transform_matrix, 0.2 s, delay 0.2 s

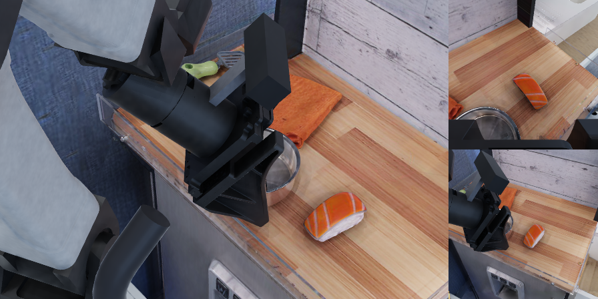R 221 17 23, 55 -51 -66, -64 -77 5, 38. Camera -107 -329 571, 45 54 -71, 77 -64 0
matrix: 0.534 -0.639 0.553 0.221 -0.393 -0.767 -0.507 0.017 0.748 0.053 -0.661 0.023; gripper: 0.038

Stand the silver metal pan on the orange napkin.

matrix: 0.509 -0.641 0.575 0.229 -0.410 -0.767 -0.492 0.021 0.757 0.014 -0.653 0.020; gripper: 0.037
